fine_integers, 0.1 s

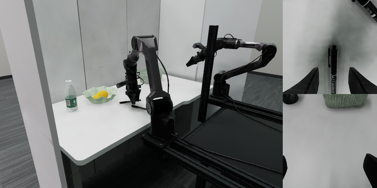R 198 -285 219, 76 7 -64, 10 -100 0, 98. L 310 138 43, -14 -3 -99, 25 -97 -1, 37. Camera -427 862 490, 64 -68 -36, -73 -69 0
19784,-28500,21899,-28122,-1368,-13067,9801,31035,13799,4270,30949,4002,-2220,3693

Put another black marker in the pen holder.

19784,-28500,21899,-28122,-1368,-13067,9897,31316,13908,1726,30852,3985,-1925,3565
